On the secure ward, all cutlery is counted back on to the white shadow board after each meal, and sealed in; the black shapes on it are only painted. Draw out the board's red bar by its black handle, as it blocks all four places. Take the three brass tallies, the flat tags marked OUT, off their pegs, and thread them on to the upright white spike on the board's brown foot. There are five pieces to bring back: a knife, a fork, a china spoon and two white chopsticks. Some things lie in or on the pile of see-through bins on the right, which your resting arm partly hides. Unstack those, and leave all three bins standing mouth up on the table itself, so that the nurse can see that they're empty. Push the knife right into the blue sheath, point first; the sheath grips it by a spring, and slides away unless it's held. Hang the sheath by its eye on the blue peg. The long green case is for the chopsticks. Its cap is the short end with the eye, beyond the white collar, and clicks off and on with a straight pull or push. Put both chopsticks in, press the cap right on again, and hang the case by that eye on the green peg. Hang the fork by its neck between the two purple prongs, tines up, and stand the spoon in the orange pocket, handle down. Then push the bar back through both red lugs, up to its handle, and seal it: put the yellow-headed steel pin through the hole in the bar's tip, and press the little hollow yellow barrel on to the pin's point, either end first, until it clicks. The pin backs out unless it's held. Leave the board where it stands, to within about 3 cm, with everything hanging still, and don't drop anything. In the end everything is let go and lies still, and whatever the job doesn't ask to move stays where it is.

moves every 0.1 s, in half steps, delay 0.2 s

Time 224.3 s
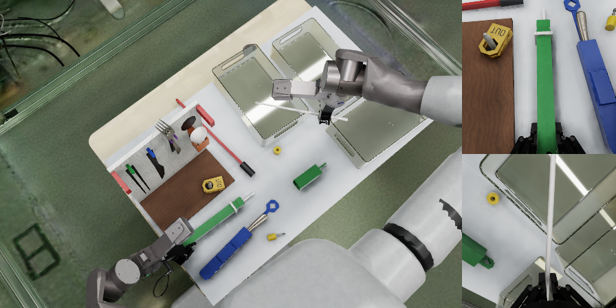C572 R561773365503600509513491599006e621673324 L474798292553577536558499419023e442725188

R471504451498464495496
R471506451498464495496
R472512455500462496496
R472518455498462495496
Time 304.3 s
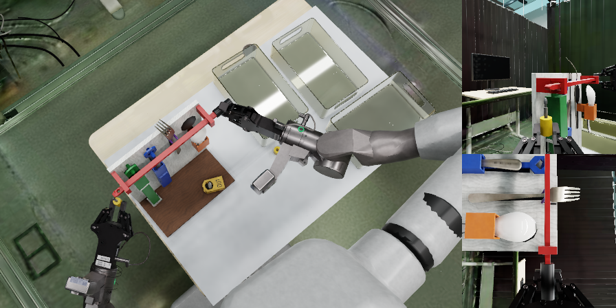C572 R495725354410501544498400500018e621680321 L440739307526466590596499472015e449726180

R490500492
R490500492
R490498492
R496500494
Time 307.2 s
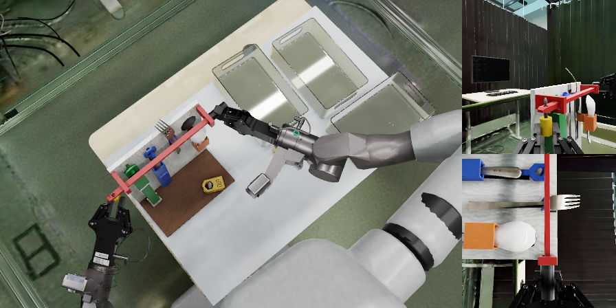C572 R493725352410501543499400500018e621682321 L441731308526465590596499472015e448724177

L498490499
L500490500
L500494500
L498496499
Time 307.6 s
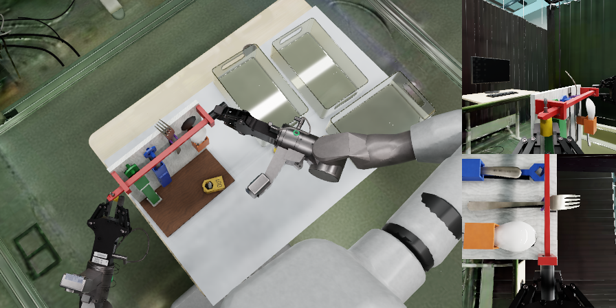C572 R493725352410501543499400500018e621682321 L441730308526466590596498472015e448724176

L498496499
L498496499
L498496499
L498496499
L499496502
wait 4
R500500500500500500520
R500500500500500500520
R500500500500502500516
R501504503
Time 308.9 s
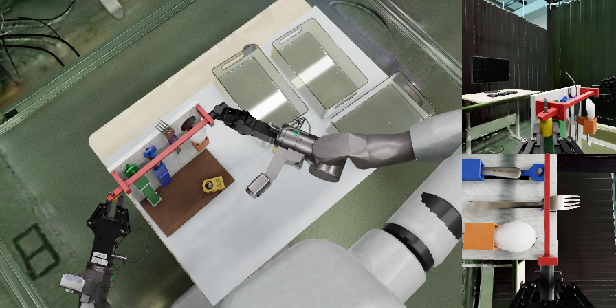C572 R493724352410501543499400500033e621682321 L441729308526466590596499472015e448724176

R502504501
R501506503
R501506503
R503506503
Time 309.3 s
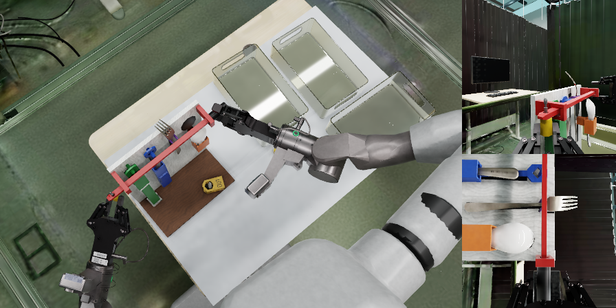C572 R492724352410500544500400500035e621681321 L441729308526466590596499472015e448724176

R503506503
R524506492
R545504483
R557530479488504498500
R556548481478510500500
R538564489471514502500
R520570497466514504500
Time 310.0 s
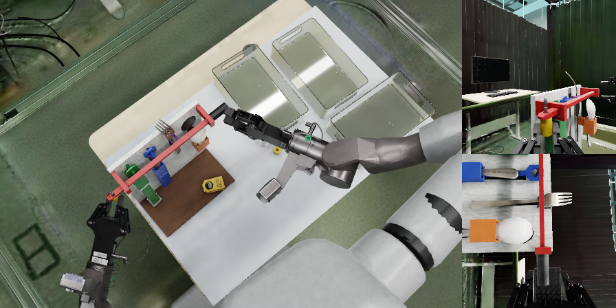C572 R502726349411501546502400506035e622678321 L441729308526466590596499472015e448724176

R516570502466516506500
R520568503466516506500
R525564501466516506500
R530562500466516506500
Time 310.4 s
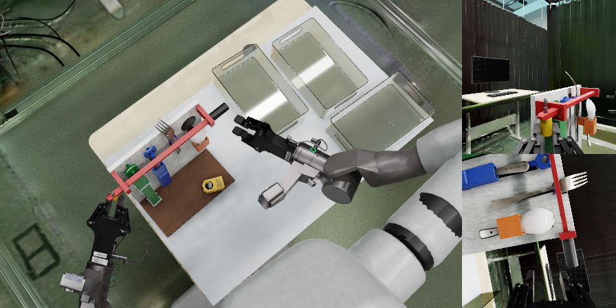C572 R505738348416508554509405528035e622682319 L441729308526466590596499472015e448724176

R529556496467514507500
R529550496470512506500
R529544496475510504500
R529540498480510503500
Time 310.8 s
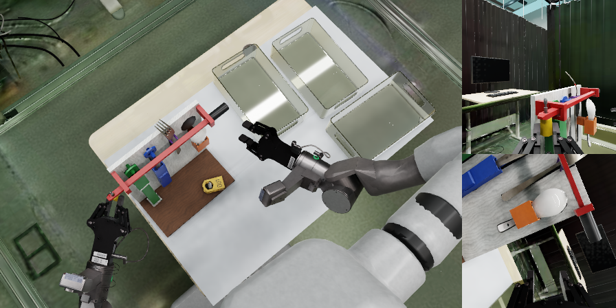C572 R510747348421516559519414548035e622686317 L441729308526466590596499472015e448724176

R533546497474512505500
R536556496467514507500
R539566498466514504500
R541570498466514504500
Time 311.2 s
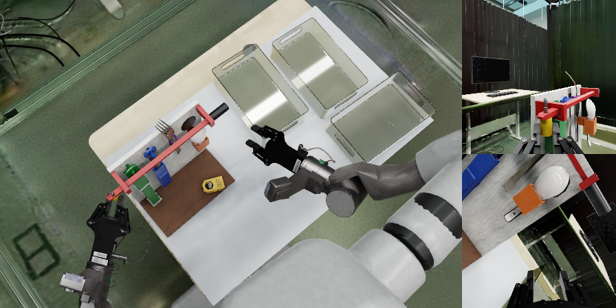C572 R515755348425522562528426561035e623687316 L441729308526466590596499472015e448724176

R538568501469512503500e506512483
R533566502471512502500e506514483
R530558505476512502500
R525552503480508501500
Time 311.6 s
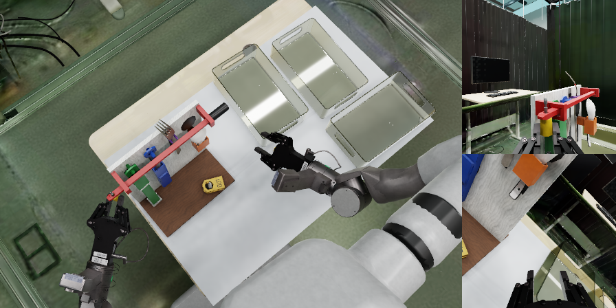C572 R521767348429533562537442573035e624688314 L441729308526466590596499472015e448724176

R528554504476510502500
R537560503470512501500
R540556500466514504500
R542548501466514504500
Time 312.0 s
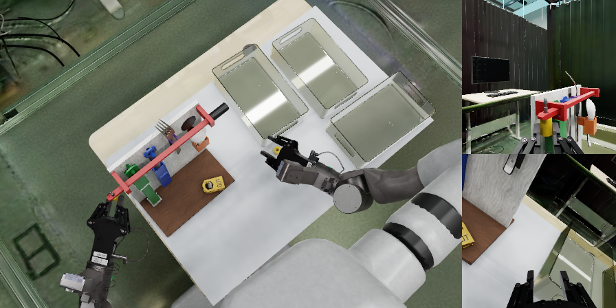C572 R526777349432542560544457579035e624689313 L441729308526466590596499472015e448724176

R543540499466514504500
R545532500468514505500
R541530498468514505500
R537528499471512504500
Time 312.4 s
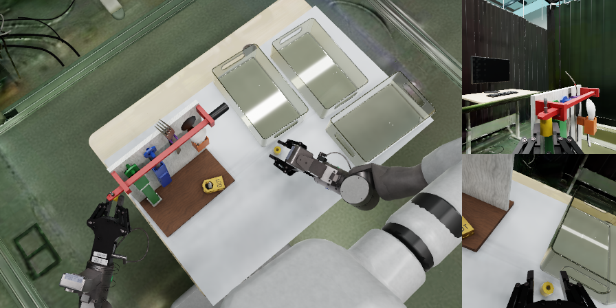C572 R533784348435552555554480582035e625687314 L441729308526466590596499472015e448724176

R526520499480508501500
R516520504489504500500
R507522505491504501500
R505522508494504500500
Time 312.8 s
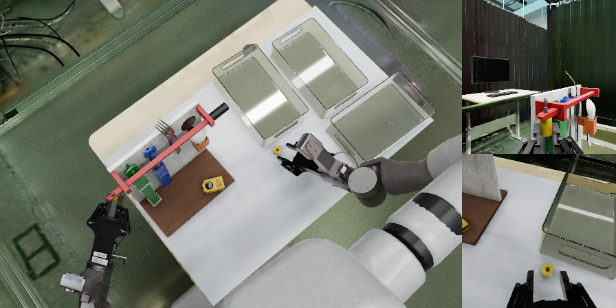C572 R538788348437559551559494580035e625684314 L441729308526466590596499472015e448724176

R502516507494502500500
R504516508494502500500
R504516508496504500500
R504518508496504500500
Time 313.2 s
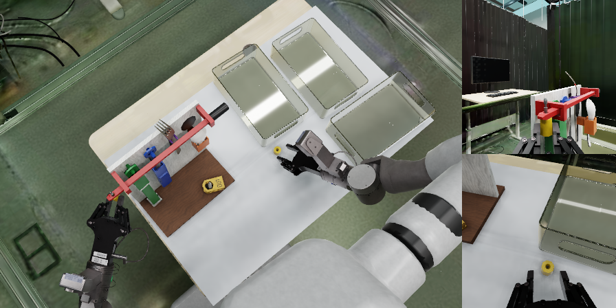C572 R538791349437560549560499580035e625686314 L441729308526466590596499472015e448724176

R503514503
R503506503
R504504501
R504504501
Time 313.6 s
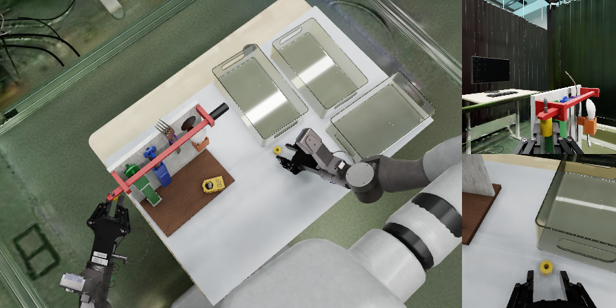C572 R538793350437561549562500579036e624687314 L441729308526466590596499472015e448724176

R504504501
R504504501
R504504501
R503504499
R503502499
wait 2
R499504504
R494508504
R493508506
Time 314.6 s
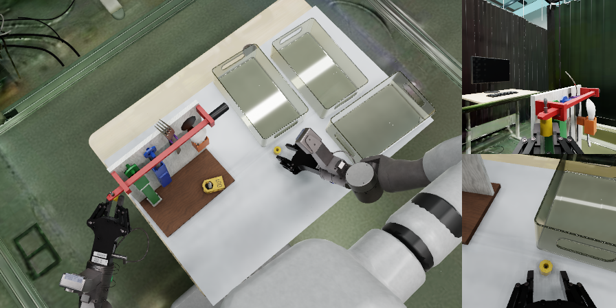C572 R538794350438561549562500579036e624688313 L441729308526466590596499472015e448724176

R492506505
R491508507
R492506505
R493506506500498500500
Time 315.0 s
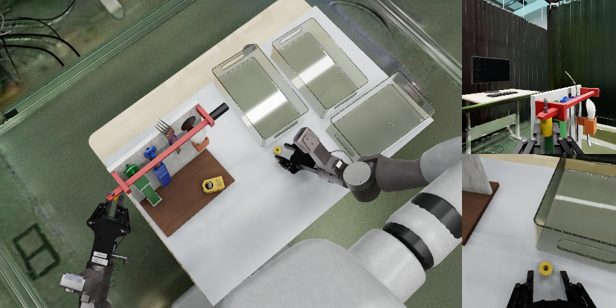C572 R536795351438561549562500578036e624690313 L441729308526466590596499472015e448724176

R493508508
R493506508
R492506505
R492508505
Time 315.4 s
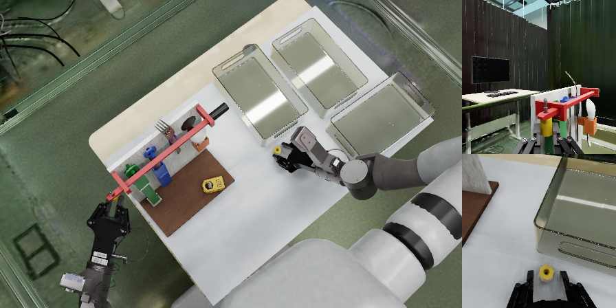C572 R535797352438562548561501579036e623692313 L441729308526466590596499472015e448724176

R493506506
R496502505
hold
hold
